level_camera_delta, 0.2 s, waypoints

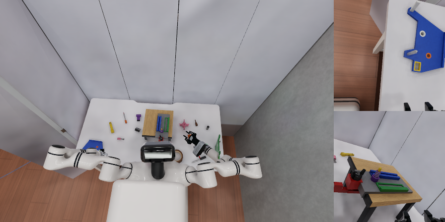R 148 1246 494, -63 35 69, 50 -50 71, 28. L -458 1340 366, -11 96 24, -5 -25 97, 27. Camera 1465, 0 88 48, 100 0 0

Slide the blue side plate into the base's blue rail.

R500500500500500500499 L465521476502533531501
